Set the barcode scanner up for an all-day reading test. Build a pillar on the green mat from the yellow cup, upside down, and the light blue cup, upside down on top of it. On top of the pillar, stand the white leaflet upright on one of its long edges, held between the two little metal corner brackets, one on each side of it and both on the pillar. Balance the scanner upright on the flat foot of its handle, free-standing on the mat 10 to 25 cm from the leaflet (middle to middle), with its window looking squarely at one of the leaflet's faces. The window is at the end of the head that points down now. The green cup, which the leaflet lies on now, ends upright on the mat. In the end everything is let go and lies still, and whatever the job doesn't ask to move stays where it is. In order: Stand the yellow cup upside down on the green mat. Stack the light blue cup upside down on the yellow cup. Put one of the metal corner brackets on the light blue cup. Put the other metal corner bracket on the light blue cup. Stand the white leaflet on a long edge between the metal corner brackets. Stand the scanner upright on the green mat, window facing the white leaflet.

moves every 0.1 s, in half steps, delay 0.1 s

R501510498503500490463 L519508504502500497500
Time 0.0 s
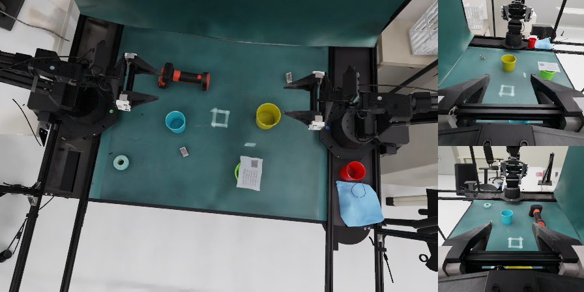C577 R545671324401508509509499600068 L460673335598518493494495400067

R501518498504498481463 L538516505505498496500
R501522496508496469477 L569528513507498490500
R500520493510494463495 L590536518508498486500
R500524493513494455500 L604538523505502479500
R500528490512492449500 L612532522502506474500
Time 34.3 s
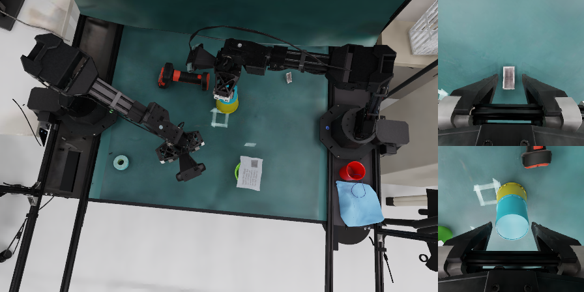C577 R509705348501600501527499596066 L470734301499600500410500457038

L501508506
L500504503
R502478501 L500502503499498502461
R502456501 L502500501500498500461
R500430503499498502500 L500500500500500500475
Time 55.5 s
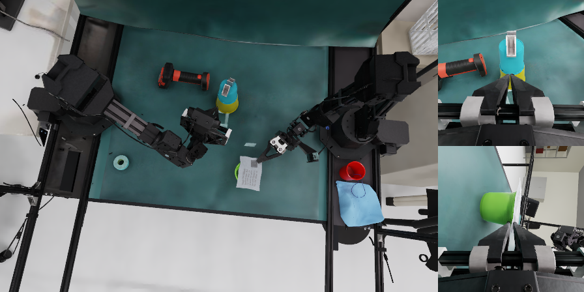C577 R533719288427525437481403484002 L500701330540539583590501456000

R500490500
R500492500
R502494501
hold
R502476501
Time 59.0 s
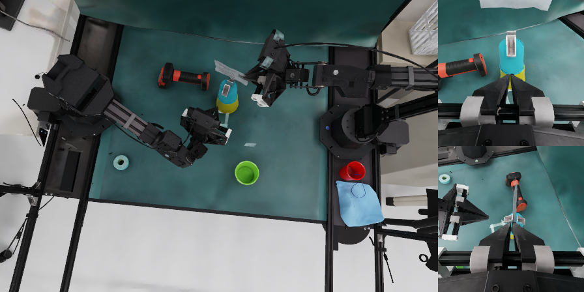C577 R517671340430564532539497592001 L500701330540539583590501456000

R489532515
R496514509
R499506509
R499500509
R499498509
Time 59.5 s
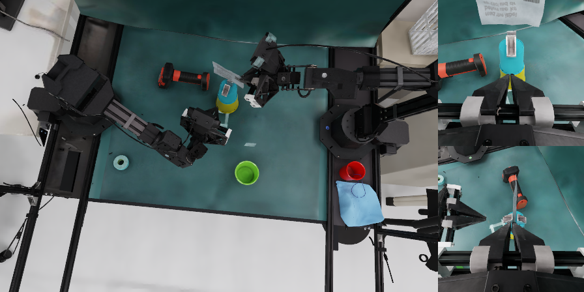C577 R516676342432565533543499590001 L500701330540539583590501456000

R501498508
R500498507
R500498507
R499498504
hold
hold
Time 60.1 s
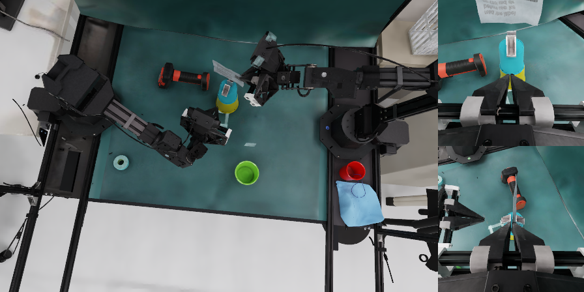C577 R516676343432565534543498590001 L500701330540539583590501456000

hold
hold
R500502500494496501500 L506500509
R503504500490492500500 L510498517
R502512501490494500500 L512500524
R503518500492498501500 L515500528
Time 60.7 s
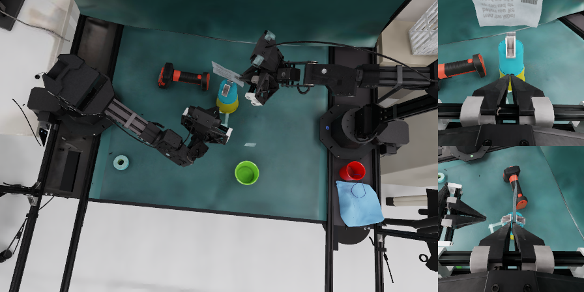C577 R516677343431566530540500592001 L501701332540539583590501456000

R502522497 L513500527
R502522497 L515500528500502500500
R501522498 L514500525
R501522498 L512500524
R501528498 L507498515
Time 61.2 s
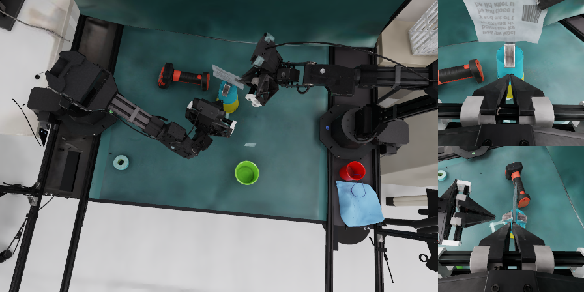C577 R516681343430566528538502592001 L504702337540540583590500456000

R501530498 L503498510
R501530498 L500498503
R501528498
R501518498
R501510498
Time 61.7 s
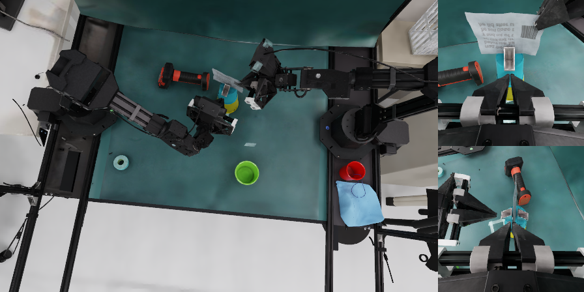C577 R516686343430566528539502592001 L504702338540540583590500456000

R501506498
hold
hold
hold
hold
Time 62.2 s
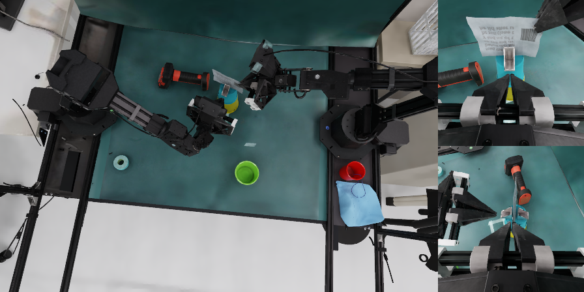C577 R516687343430566528539502592001 L504702338540539583590501456000

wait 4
R500500500500500500518
R500500500500500500518
R500500500500500500513
R500500500
hold
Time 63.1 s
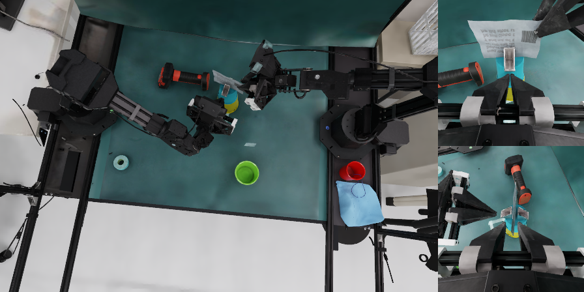C577 R516687343430566528539503592018 L504702339540540583590501456000

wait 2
L502500504
L504498508
L505498514
L507498515
L507500515
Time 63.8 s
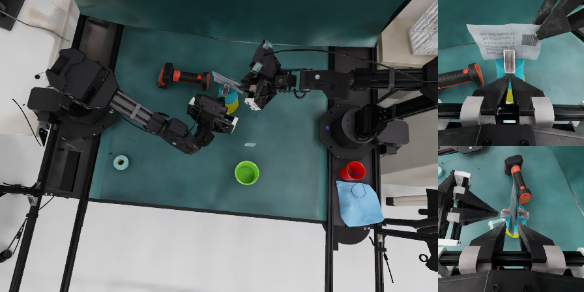C577 R516687343430566528539503592018 L505701340540540582590501456000

L508498513
L506498512
L505498514
L506498512
L505498514
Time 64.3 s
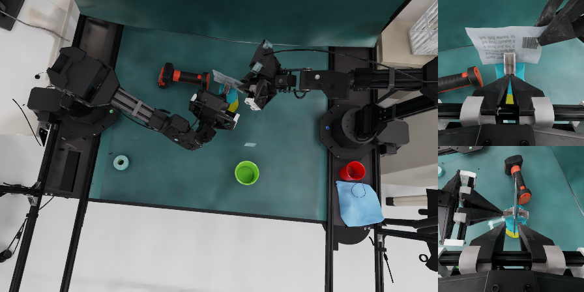C577 R516687343430566528539503592018 L506701343540540582590501456000

R500500500500500500518 L504498508
R500500500500500500518 L502498504
R500500500500500500510
hold
hold
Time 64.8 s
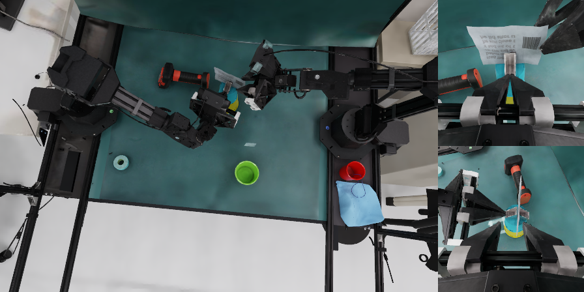C577 R516687343430566528539503592035 L506701344540540582590501456000

hold
R515482493 L492500484
R528464488 L485498467
R543440482 L474488444500500497536
R550426475 L466482424498502499536
R544432477 L470480432498502499526
R530444482 L477484446498500499507
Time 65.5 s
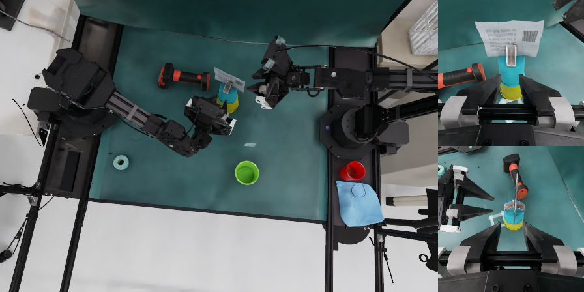C577 R524680341432567528540502591035 L502699336540539583590501456031

R514462491 L489488470
R502474494 L496492485
R496480495 L503494490
R496482495 L503496490
R496484495 L501496491
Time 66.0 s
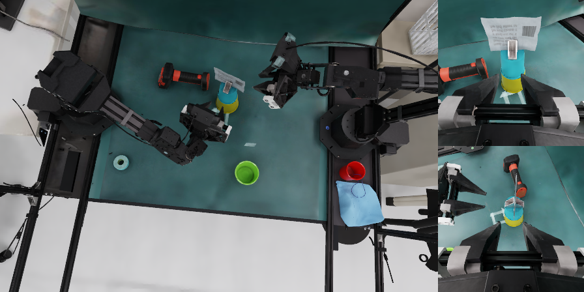C577 R527676339432568528541503591035 L500698332540539583590501456034

R496482495 L503498492
R497486498 L503498492
R498494499 L502500494
L499500494
hold
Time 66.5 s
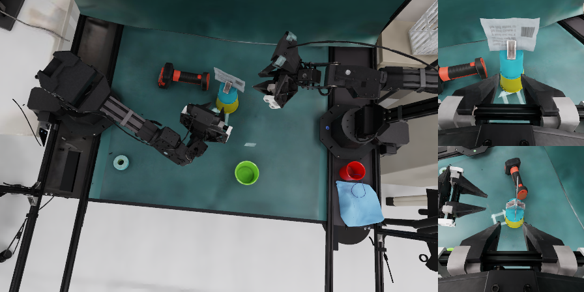C577 R527674339431566528540503592035 L500697331540539583590500456034

hold
hold
hold
L494498508492494497523
L487496515486488495523
L477490528473478490512
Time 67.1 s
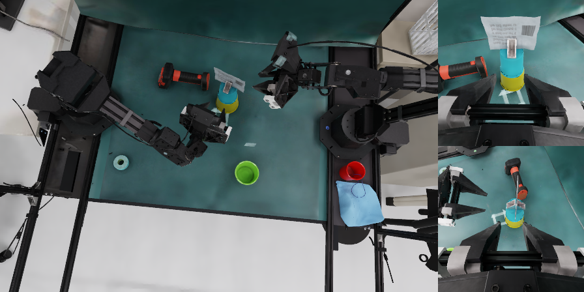C577 R527674339431566528540503592035 L500697331540540583590500457044

L471486541465470487500
L465486551460462484500
L461486554457458484500
L461488551456458483500
L461488548456458483500
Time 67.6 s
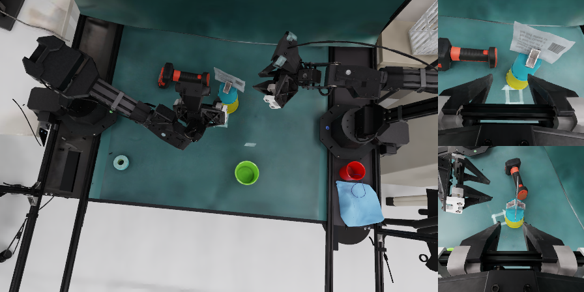C577 R527674339431566528540503592035 L492694338525560576597481484057

L462490546458456482500
L462492546460456484500
L462496546460454484500
L462496546462454485500
L462500546461454486500
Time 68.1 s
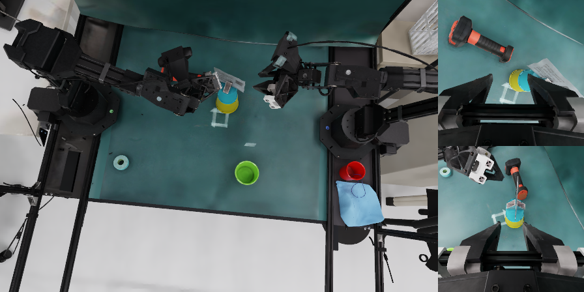C577 R527674339431566528540503592035 L485690347512579560591468524057

L461500544462454488500
L462502542463450486500
L464506540465450487500
L465510541464450489500
L466512540464450489500
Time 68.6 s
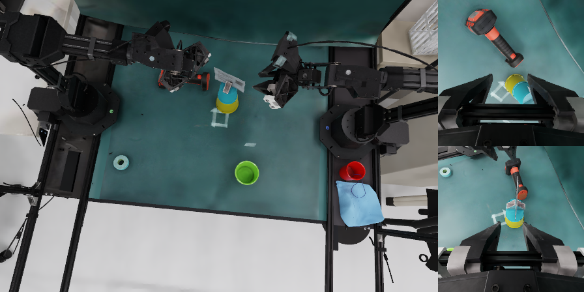C577 R527674339431566528540503592035 L478688356505592539571470564057

L468514538465448490500
L470518538467448491500
L474522533467452494500
L478526531471456496500
L482530524474462498500
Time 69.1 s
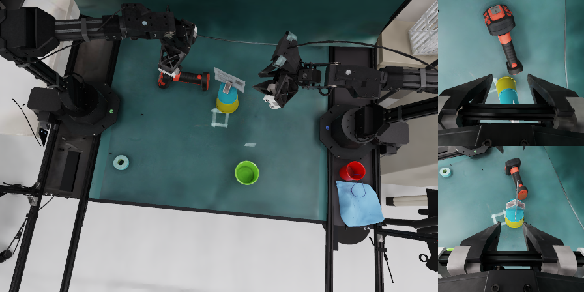C577 R527674339431566528540503592035 L472688364503599516539484590057

L486534519476466500500
L488556516477470501500
L490576517478470504500
L492578511484480506500
L494570505491490506500
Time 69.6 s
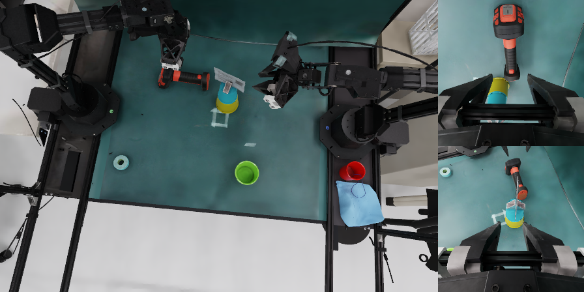C577 R527674339431566528540503592035 L470695369503600502518497598057

L496548499495496504500
L494534498496496505500
L494526498496496505500
L496522499496496505500
L496522499496498505500
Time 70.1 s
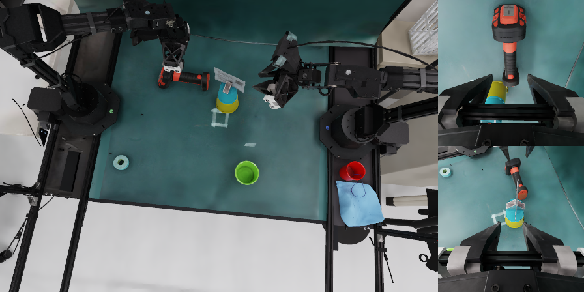C577 R527674339431566528540503592035 L470700369503600501516498599057

L494522498496498505500
L496518499496498505500
L497510500
L499504502
hold
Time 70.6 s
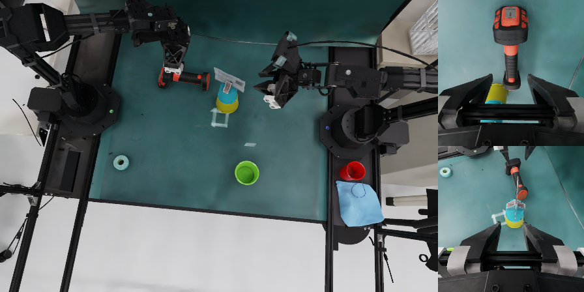C577 R527674339431566528540503592035 L469702369501600500515500599057

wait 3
L497520500
L496540502
L493568503
L492586504
L493586503
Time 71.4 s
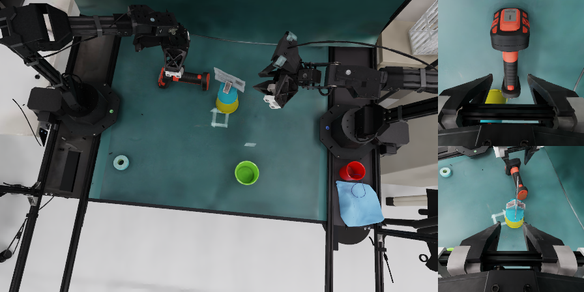C577 R527674339431566528540503592035 L468710369501600500514500599057

L497578500
L498560499
L500546500
L498526499498502499460
L498512499498502499460
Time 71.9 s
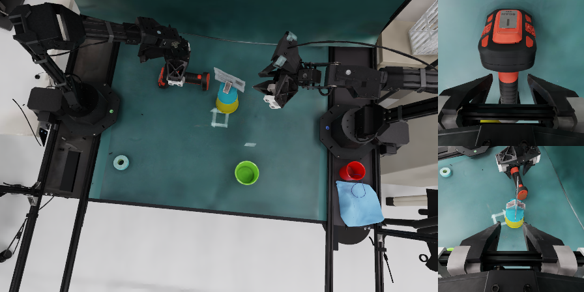C577 R527674339431566528540503592035 L468724370501600499513500599050

L498504499500502500460
L498504499500502500468
L500502500500502500468
L498504499500502500468
L497480500
L498454499
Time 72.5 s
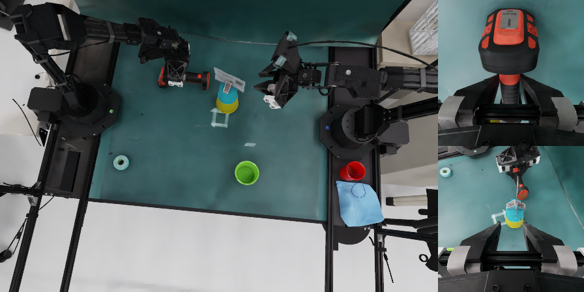C577 R527674339431566528540503592035 L468725370501600499513501599032

L499422492505510504490
L508392486512520501490
L510404473519534504490
L511426461523542506490
L511450461523544506490
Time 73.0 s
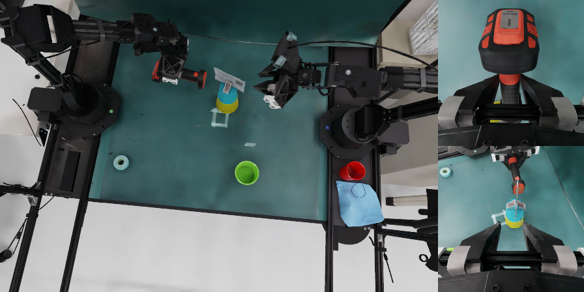C577 R527674339431566528540503592035 L465713367493600505525497597032

L510460465521540505490
L513466465523542506490
L514468463526546509490
L519470457530552509490
L523472455532554511490
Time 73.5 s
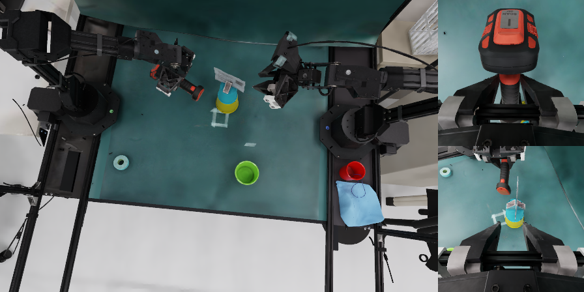C577 R527674339431566528540503592035 L465709358488596523556487582032

L526474454533554512490
L528478454537554514490
L533480455538554512490
L534480456539552514490
L537480455541552512490
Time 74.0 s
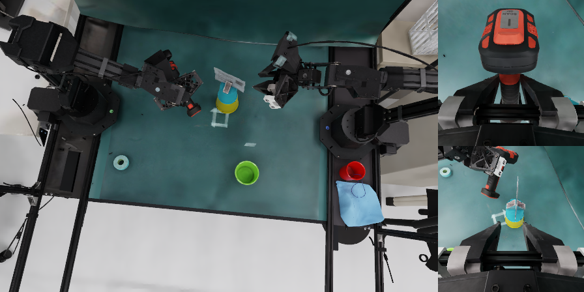C577 R527674339431566528540503592035 L468708348491586551585480549032

L540480455543550512490
L544480453546550511490
L546480450547548510490
L549480449549546508490
L550480447550544506490
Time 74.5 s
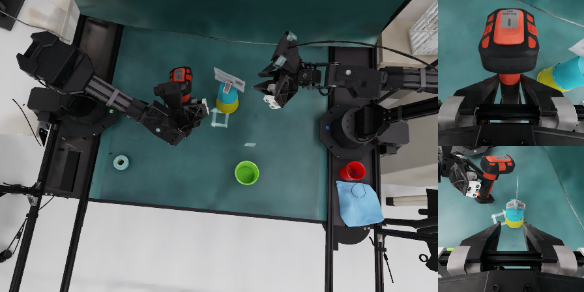C577 R527674339431566528540503592035 L474707340503567574597481513032

L554480445551544505490
L555480441552542503490
L558480440554540500490
L559478439556538498490
L555478441550534496490
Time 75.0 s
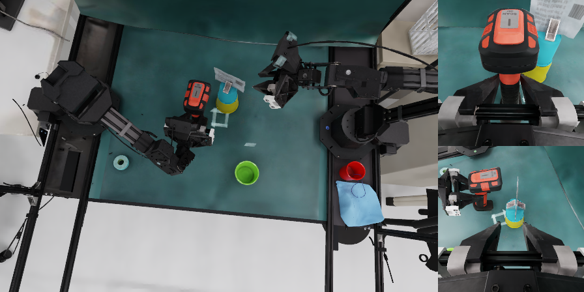C577 R527674339431566528540503592035 L485708329527533590596493474032

L550476445544530494490
L540476455532522493490
L531476463523518492490
L520476475513510492490
L512476479506506492490
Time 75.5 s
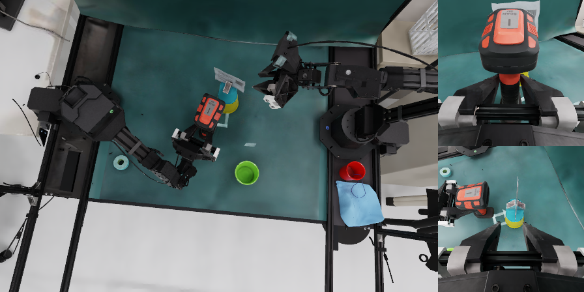C577 R527674339431566528540503592035 L492708322542510590590503457032

L508476486501504491490
L508476486500504493490
L507476487500504493490
L505476486500504493490
L504480488499504494490
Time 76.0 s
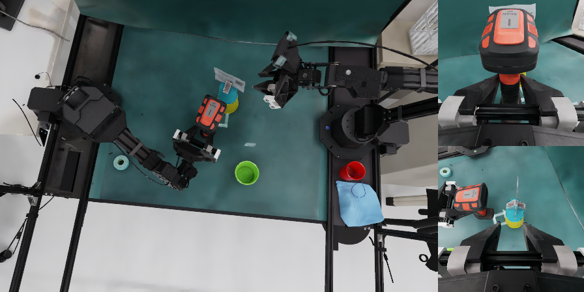C577 R527674339431566528540503592035 L493707320544507590590503456032

L503484492
L502486497
L501488498
L500492500
L500496500
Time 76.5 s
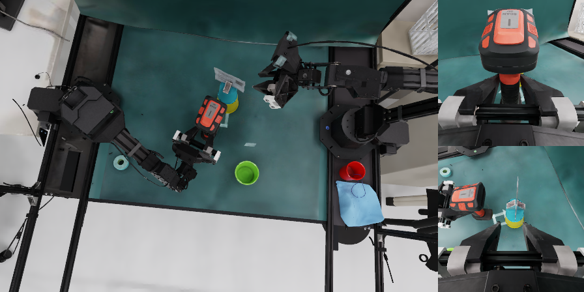C577 R527674339431566528540503592035 L494706319545507589589501455032

hold
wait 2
L500516497504498498490
L499530494505494496490
L500540493505496496490
L501544496
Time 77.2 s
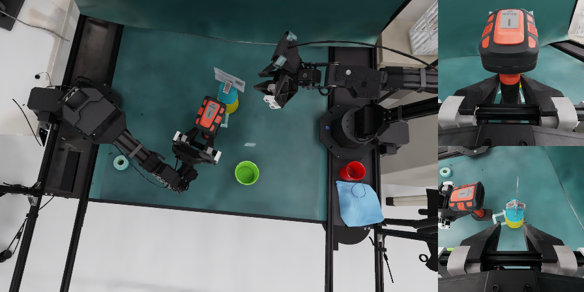C577 R527674339431566528540503592035 L494705319544505590590499456032

L498542499
L498540499
L499532502
L499524502
L499520502
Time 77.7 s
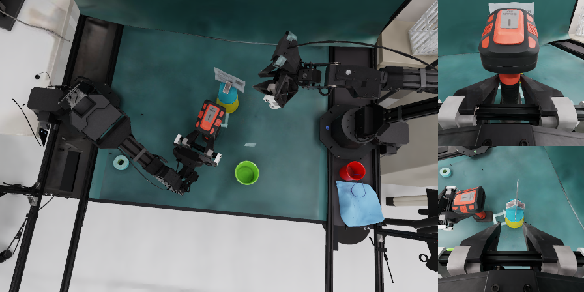C577 R527674339431566528540503592035 L494710318544504590590499456032

L499520502
L499520502
L499520502
L499514502500498503530
L499508502500498503530
L499506502502498501525
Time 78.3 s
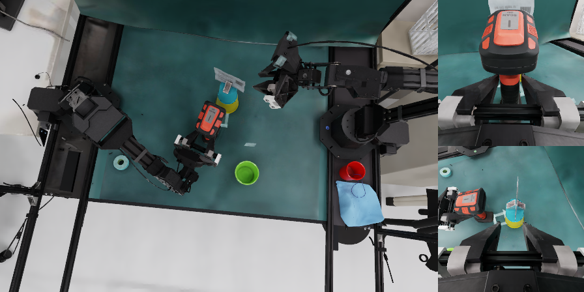C577 R527674339431566528540503592035 L494712318544504590590500456045

L498506503502498501507
L499504502
hold
hold
L491498481
L481492462
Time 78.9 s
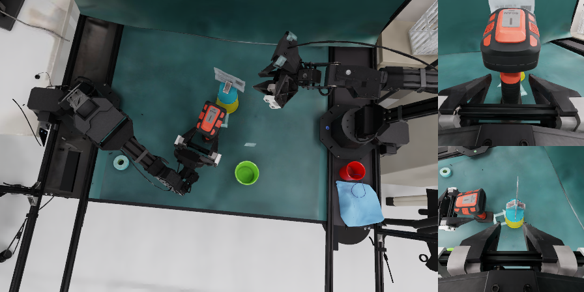C577 R527674339431566528540503592035 L494713318543503590590500457061

L470488436
L462488419
L452486433504504505500
L443484452509506509500
L434482489517508514500
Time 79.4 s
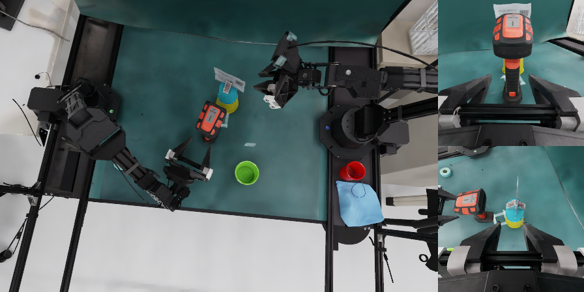C577 R527674339431566528540503592035 L486711305544502590590501456061

L423478518522512518500
L434476526518510516500
L449480523513508512500
L471486513507504507500
L484490508
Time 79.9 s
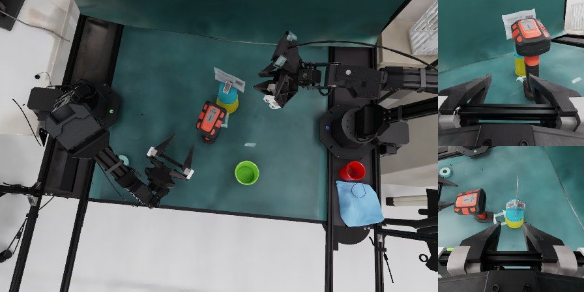C577 R527674339431566528540503592035 L474708307550496587586515452061

L492492504
L495494504
L495494504
L495494504
L496496502
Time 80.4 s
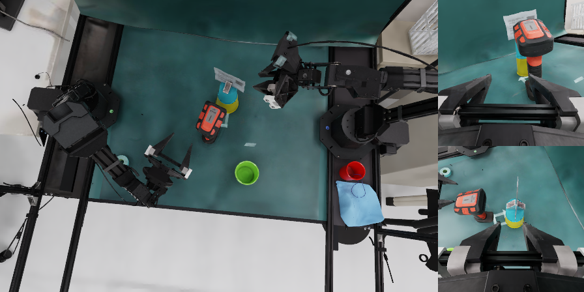C577 R527674339431566528540503592035 L473707307550496587586517451061

hold
hold
hold
hold
hold
